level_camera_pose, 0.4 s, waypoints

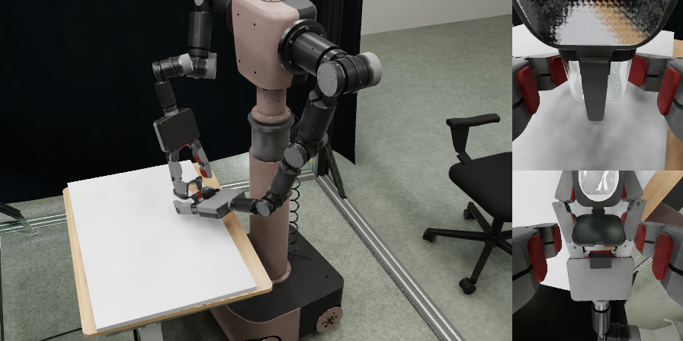R -220 1170 1628, 25 94 -22, 68 -1 73, 106. L -263 1273 1670, -70 38 60, 66 4 75, 58. Base. Camera 1306, 0 56 83, 100 0 0
R445793657525594478568499573106 L434818668430538560566504575058 B500500500

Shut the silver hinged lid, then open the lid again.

R444790658525594478569499573106 L434818668430538560566504575002
